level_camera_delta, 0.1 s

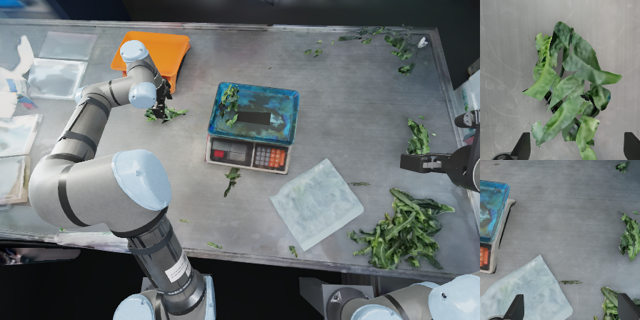R 362 523 192, 2 88 47, 100 -1 -2, 88. L -349 869 558, 0 100 0, 12 0 99, 87. Camera 942, -6 93 35, 100 6 0

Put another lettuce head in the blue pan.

L495534500500493500499
